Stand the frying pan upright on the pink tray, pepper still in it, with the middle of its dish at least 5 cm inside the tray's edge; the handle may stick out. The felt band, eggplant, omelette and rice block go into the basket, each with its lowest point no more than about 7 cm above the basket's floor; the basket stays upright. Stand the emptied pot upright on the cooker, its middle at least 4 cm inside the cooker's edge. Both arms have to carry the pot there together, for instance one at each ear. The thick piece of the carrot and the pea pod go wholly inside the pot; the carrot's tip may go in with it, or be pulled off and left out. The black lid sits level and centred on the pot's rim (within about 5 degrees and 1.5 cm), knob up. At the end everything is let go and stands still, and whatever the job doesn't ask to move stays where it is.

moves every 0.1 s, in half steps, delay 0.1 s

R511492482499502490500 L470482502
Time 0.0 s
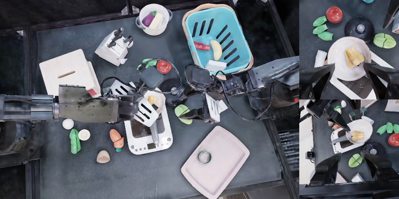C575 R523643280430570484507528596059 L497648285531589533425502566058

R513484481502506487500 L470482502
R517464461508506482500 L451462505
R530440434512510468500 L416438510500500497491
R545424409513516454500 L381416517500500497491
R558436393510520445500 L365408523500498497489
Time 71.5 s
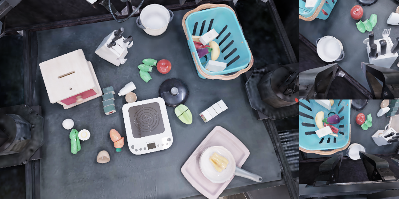C575 R532628361479596481407475473049 L483628356534594495569479569049

R445592583497520505500 L546600555507536496500
R453610555500514506500 L540606537506524495500
R464594526501510504500 L530582519505510493500
R476578506500506503500 L524558509505504493500
R483540496 L516520500502502493500
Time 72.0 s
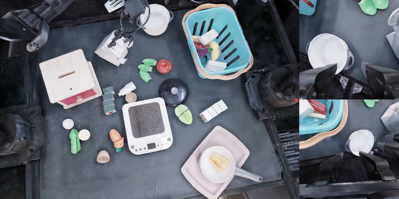C575 R523650376476595481405473485049 L491655366532594492583476551049

R489512494 L509496495
R491494492 L507480493
R492490494 L505476493
R491490492 L506474495
R491490492 L506474495
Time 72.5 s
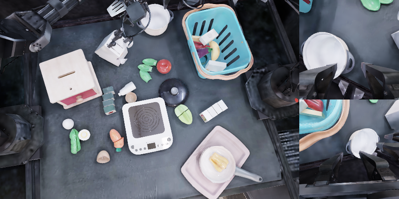C575 R522654376475595481405473487049 L492659367533594492583476550049

R493490495 L504474496
R496490498 L504476499
R497490500 L501476499
R499490501 L503480500
R499490501 L501488499
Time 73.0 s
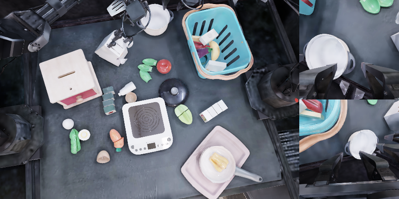C575 R522654375475595481405472486049 L492657366534594491583474550049

R497492503 L503496500
R499496501
R499496501
R499496501
hold
hold
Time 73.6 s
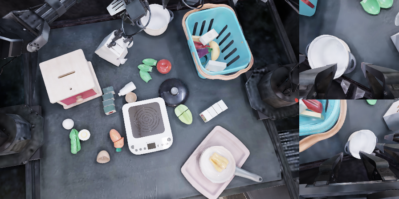C575 R521653376475595481405472486049 L493656366535593492583474550049

hold
R500522503 L497520503
R500542503 L497540505
R503554500 L494552505
R506562495 L493556504
R507560493 L494560500496498504500
R507558493 L495562497496498504500
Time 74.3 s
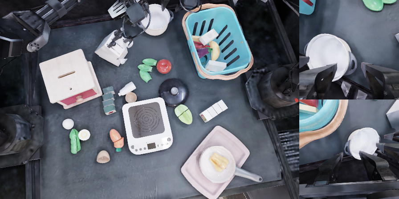C575 R520658377473595483406470486049 L493660367536593493582472549049

R507542493 L492554497494498505500
R507532493 L492542497496500504500
R507524493 L490534498496500504500
R509524492 L493532498
R509524492497498497494 L493530498496498504494
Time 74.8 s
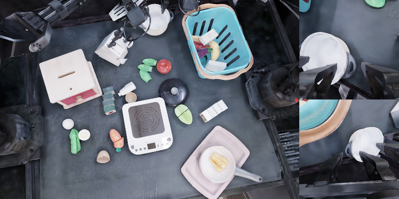C575 R520662377473595483405471486049 L493663367536593493582472549049

R507522493497498497494 L493528498496498504494
R506518495497500497488 L495522497497500503488
R503510497499500499488 L496514498499500501488
R501506499499500499488 L497510500499500501488
R501502499500500500488 L499504501499500501488
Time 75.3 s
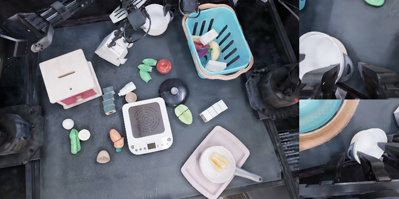C575 R521664376474595482405471486033 L493666366535593492583474550035

R501502499500500500488 L497504500499500501488
R503500503500500500488 L496502501499500501488
R507498505500500500488 L494502502500500503488
R505498506500500500494 L493504504500498503488
R505498506500502500494 L494504502500498500494
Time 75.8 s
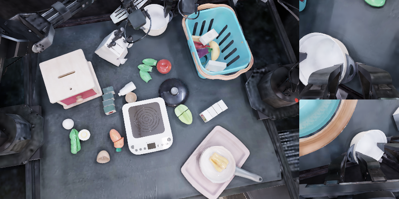C575 R520665375474595481406471485022 L493666366535593492583474549024

R505498506500502500494 L494502502500498500494
R505498506500502500504 L496500504500498500494
R505498506 L494502502500498500504
R507500505 L496500501
R507500505 L496502501
R505500503 L497502503
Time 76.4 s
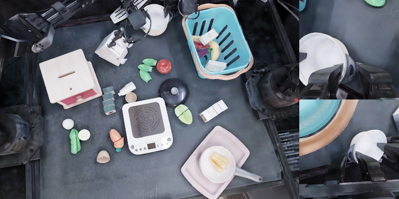C575 R520665375474595481406471485022 L493666366535593492583473549024

R504500504 L496502501
R504500504 L496502501
R505500503 L496502501
R504500504 L497500503
R504498504 L497500503
R504498504 L496502501
R504498504 L496502501
R504498504 L497500503
R504498504 L497500503
R498464510504500502490 L502464506501500499490
R493432514507500505490 L509428510504500496490
R499404511507500505490 L512400511506500498490
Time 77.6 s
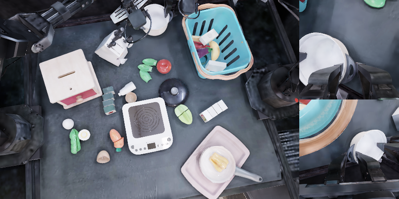C575 R521663375474595481405471485022 L494665366535593492583473549024

R502388509507500505490 L512384508
R506386498504500504490 L513382497
R508390491503500503490 L512388489501498499490
R513396478501500501490 L514396477500498500490
R515400468500500500490 L515402468
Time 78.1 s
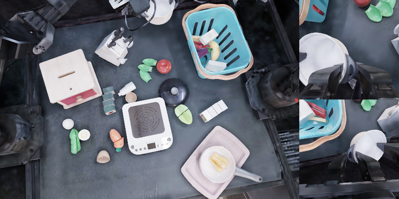C575 R524643373473595481406470485022 L497645365535593492583473549024

R518418442 L518418442499500501490
R519432416 L518432420
R518452396 L516452398
R516472388 L514472389
R509488383 L507486384
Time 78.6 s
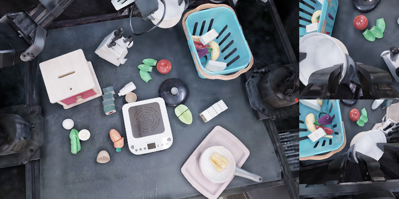C575 R529630357474594480405471486022 L502632349535593491583474549023

R505496381 L504492384
R495498382 L493496383
R486502382 L485498383
R473504382 L473500382
R468510382 L465504382
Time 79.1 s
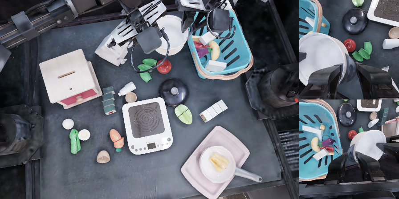C575 R529629332473594481406470486022 L502631323535593492583473549023

R462514381 L461510383
R461520380 L459514381
R462524379 L459518381
R462524376 L461518380
R464524374 L461518377
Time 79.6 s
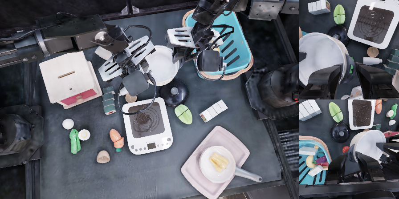C575 R521632307472594481406469486022 L495634299535593493583473549023

R463526373 L460520376
R465536376 L461528377
R468542376 L464532380
R474554392 L471544398
R482564407498498494490 L476554412
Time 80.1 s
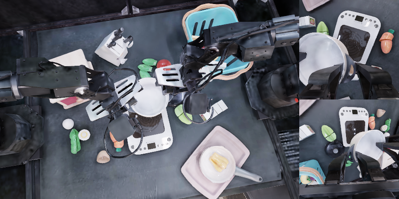C575 R514637284471594482406469486022 L487639276535593494582472549023

R490574431498498494490 L484566437
R495582446 L490572453
R501572459 L496566466
R505564466 L500556473
R508554469 L502546475
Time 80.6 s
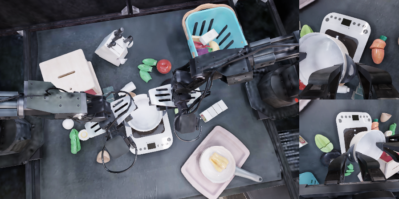C575 R510649277472594482406469485022 L484652268535594495582472550023

R506548471 L501540477
R509536471 L501528477
R509524471 L501516477
R509518471 L501510477
R509518471 L503508479
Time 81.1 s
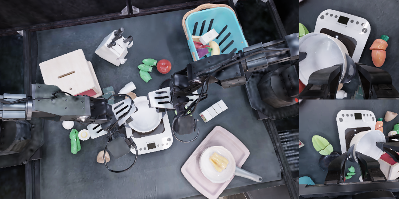C575 R510654277472594482406469486022 L483656268535594495582472550023

R509518471498498494526 L503508479497502503526
R509518471498498494526 L503508479497502503526
R506510473499494499518 L504506483499504501518
R500502476499494501500 L505502493
R498498483 L506498500
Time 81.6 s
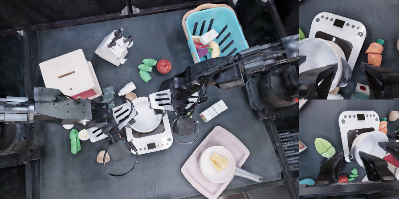C575 R512656275475595481405472488047 L483658265533594493583475550047

R498498491 L504498502
R496496496 L504498502
R496496498 L506496500
R496496498 L504496502
R496496501 L503498500
R496496501 L503498500
L503498500
hold
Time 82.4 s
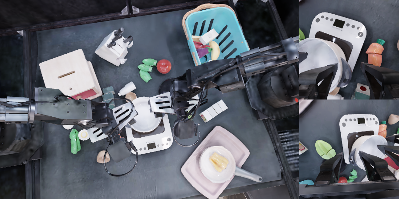C575 R512656273475595481405472486047 L483658265533594493583475550047

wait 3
L499460501500500497500
L496424504501500492500
L481420479509516498500
L470438454515532505500
L463486431519544515495
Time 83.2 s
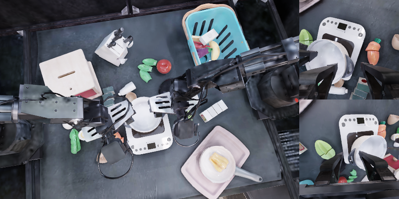C575 R512656273474595481405472486047 L481649264534594494585473544047

L464520423520548517495
L469554447515532514500
L471582473508516512500
L476586494502502509500
L480578499501500507500
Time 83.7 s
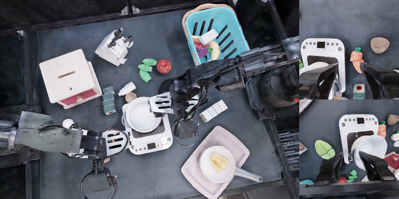C575 R512656273474595481405472486047 L476655251524597496595477518044

L486550499
L487528501
L487514501
L487510501
L486510502
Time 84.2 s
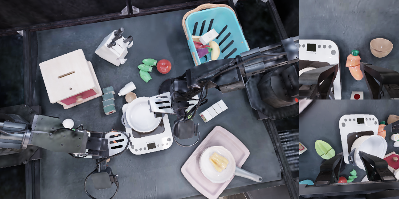C575 R512656273474595481405472486047 L475662251523597496596478518044

L491506502
L493504501
hold
hold
hold
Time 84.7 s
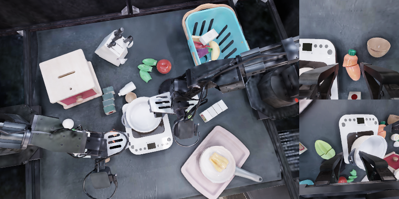C575 R512656273474595481405472486047 L474663251522597497596479519044

hold
L500516497
L501530492
L502536493
L502534496
L501530499
L501526499
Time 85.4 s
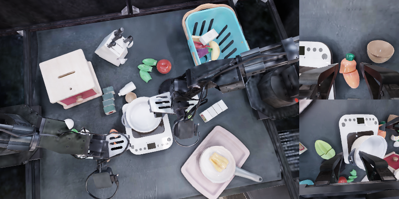C575 R512656273474595481405472486047 L474669250522598497596479519044

L501516499
L501506499
hold
hold
L501502499501500499494
L501502499501500499494
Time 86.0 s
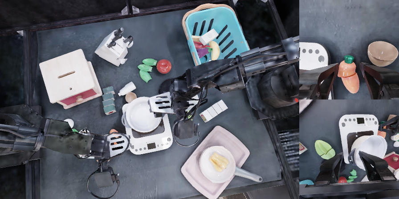C575 R512656273474595481405472486047 L474672250522598497596479519043

L499502499500500500488
L499500499500500500488
L499500501500500500488
L500500500500500500488
L499502501500500500494
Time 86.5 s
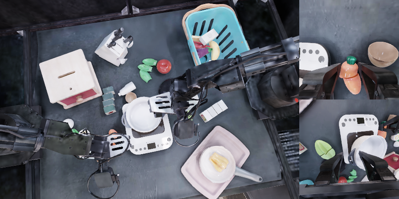C575 R512656273474595481405472486047 L474672250522597497596479519034

L500500500500500500494
L501500501500500500494
L501500501500500500504
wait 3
R501460504500500503500
R502418509499500508500
R511412528496530501500
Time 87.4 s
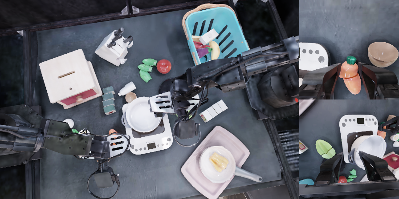C575 R512653274474595481406471485047 L474672250522597497596479519034

R520430547491560492500
R525472558488582484505 L504460496499500496500
R526500560489592478505 L510422496499500493500
R528522553489588475500 L510390499498500494500
R528526547490580477500 L513374502496500498500
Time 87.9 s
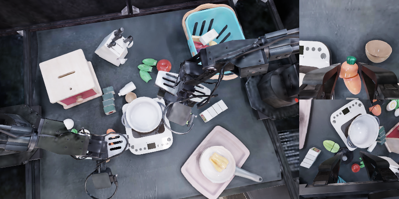C575 R515643283474596487409481537051 L473666250521598497596479519034

R527528546489580478500 L519370515489502512500
R528532547490582477500 L528368534486502523500
R528538553489588475492 L557404562481498533500
R528542553489592475492 L582442575479498540500
R524548545490578480495 L594478580478498541500
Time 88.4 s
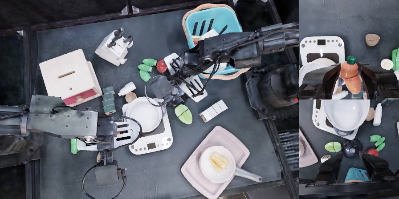C575 R519648294483598491451499587047 L479644256504599488598498517034

R520554535493560483500 L594492580479500537500
R514540519496532490500 L574512560484500527500
R509524508498514494500 L553526542489500518500
R507512502 L529534517494502505500
R507510502 L512538505
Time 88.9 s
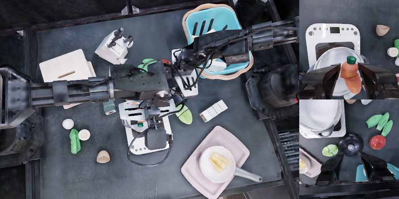C575 R521655299488599492482506598044 L494650268478594475595526516034

R507510502 L505534503
R505508503 L499536501
R505506503 L496530501
R503504503 L496526501
L499512501
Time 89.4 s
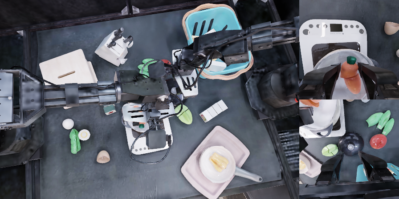C575 R521655300489599491483507598044 L494660268478594475595526515034

hold
L504492502
L505494503
L505494503500500497514
L507494502500500497508
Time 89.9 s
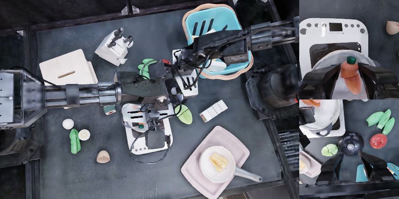C575 R522656300489599491484507598044 L494661268479594475595526515036

L505494503
L503494503
L504494502
L504494502
L504494502
L504494502
L504496502
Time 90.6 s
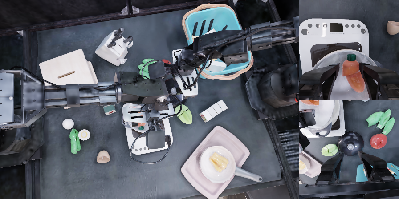C575 R522656300489599491484507598044 L495661268479595475596525515040

L504496502
hold
hold
hold
hold
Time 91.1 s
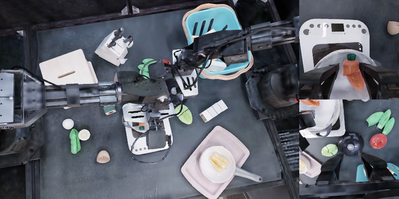C575 R522656300489599491484507598044 L495661268480595475596525515040

L508458503500500497500
L517420507502500493500
L501390501503498492500
L486374496505498493500
L433412476519500491500
L388456460530502489500
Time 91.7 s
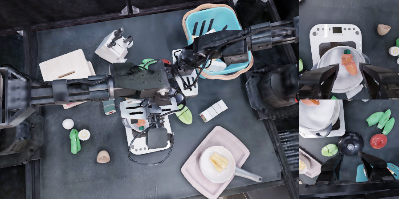C575 R522656300489599491484507598044 L494645269482596477596522516040

L358492442540506488519
L347510435543508489519
L343520443543508489511
L345524448542508490500
L361534457536508492500
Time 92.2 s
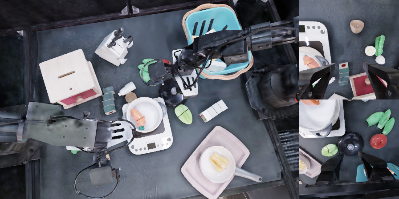C575 R522656300489599491484507598044 L464643257490599507598508519058

L378540464532508493500
L402560474520506496500
L418574479514504498500
L437576486506502500500
L448570490
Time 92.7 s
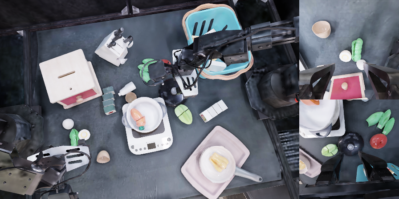C575 R522656300489599491484507598044 L442653250496597524599500517058

L468546497
L479526503
L487516506504500504500
L488512505504500504500
L488512505504500504500
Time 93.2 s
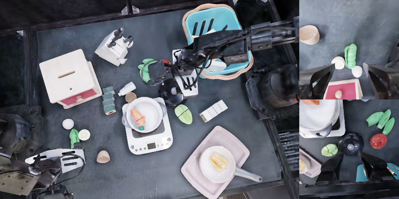C575 R522656300489599491484507598044 L438658248497597524599499517058

L490512504
L493510504
L494506502
L496504501
hold
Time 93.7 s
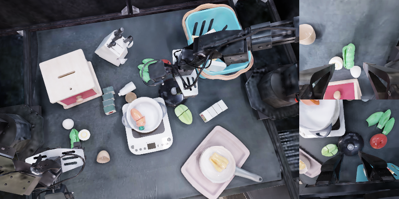C575 R522656300489599491484507598044 L437660249495597526599500517058

hold
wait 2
L501516501
L504532502
L504540502
L504540502
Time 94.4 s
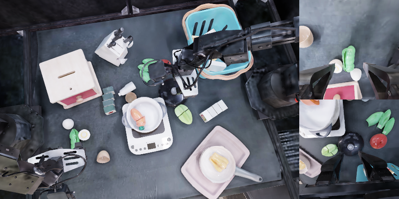C575 R522656300489599491484507598044 L437663249495596526599500516058

L503536500
L501530501
L500526503
L500524503
L500516503
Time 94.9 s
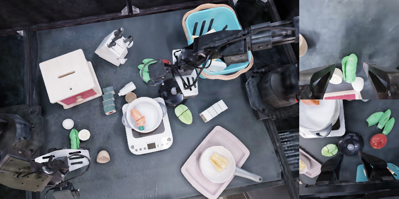C575 R522656300489599491484507598044 L437671249495596526599500516058

L500508503
hold
hold
L500500503500500500494
L500500503500500500494
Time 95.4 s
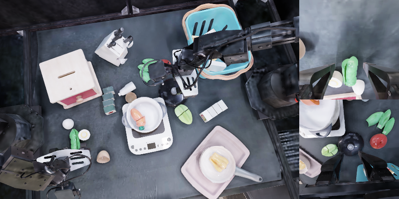C575 R522656300489599491484507598044 L437672249496597526599500516057

L500500503500500500488
L500500503500500500488
L501498501500500500488
L500498500500500500488
L499500501500500500488
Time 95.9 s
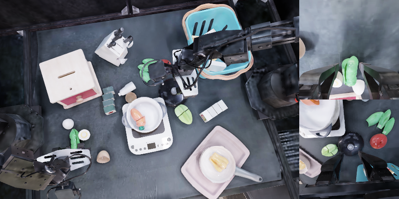C575 R522656300489599491484507598044 L437672249496596526599500516040

L499500501500500500488
L500500500500500500488
L500498500500500500488
L500500500500500500488
L500500500500500500494
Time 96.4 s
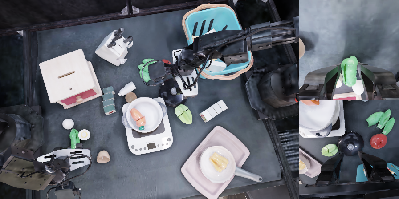C575 R522656300489599491484507598044 L437672249495596526599500516031

L500498500500500500494
L500500500500500500494
L500500500500500500504
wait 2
L506466495499500496500
L512432489496500493500
L516408488495498491500
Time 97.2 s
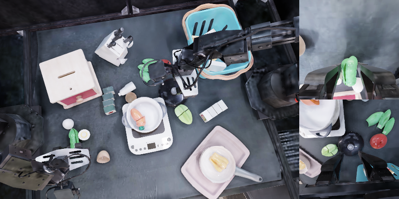C575 R522656300489599491484507598044 L437669249496596526599500516031

L518402490496494493500
R501518499502502496500 L532392503498484491500
R499534499503504495500 L550384517499474487500
R500544497502504496500 L586404534498464483500
R502546496 L611424541498458480500
